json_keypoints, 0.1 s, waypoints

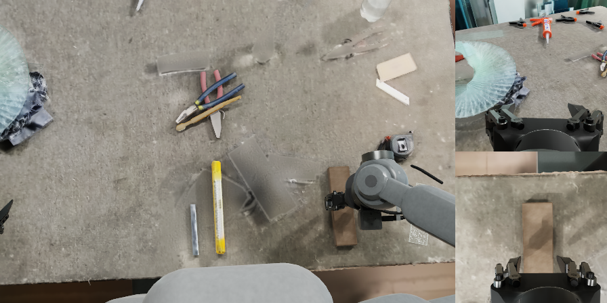R 255 -315 30, -1 0 -100, 0 100 0, 62. L 298 442 215, 74 -32 -59, -40 -92 0, 89. Camera 112 -31 1311, 22 -1 -97, -6 -100 0
{"right": {"points": [256.4, -315.0, 149.9, 255.1, -355.6, 29.8, 255.1, -273.5, 30.1]}, "left": {"points": [208.8, 480.9, 285.8, 276.1, 392.2, 215.1, 319.9, 492.4, 215.6]}}

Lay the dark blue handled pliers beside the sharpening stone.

{"right": {"points": [258.7, -314.9, 182.2, 258.7, -340.0, 62.2, 258.6, -290.3, 62.1]}}
